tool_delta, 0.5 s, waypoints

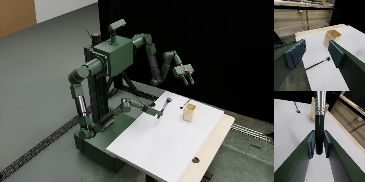R 160 1167 1432, 83 52 18, 39 -32 -87, 17. L 403 1100 1717, 36 48 -80, -89 -7 -45, 50. Base. Head 0 49. Camera 1285, 0 56 83, 100 0 0

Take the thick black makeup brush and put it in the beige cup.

R568532539476553530483 L554613530480518512499 B500500500 E500499
